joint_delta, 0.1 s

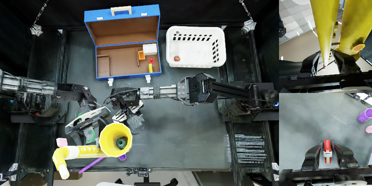R joints -1 55 -42 27 97 -126, -89 31 18, -44 -34 -83, -58 82 -3, 34. L joints 0 -4 47 -123 91 -34, -183 145 351, -84 -33 43, 43 -89 15, 39. Camera -136 -5 860, 22 2 -98, -1 -100 -2

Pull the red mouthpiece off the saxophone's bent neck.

R499499497500502501501 L500500500500500500489
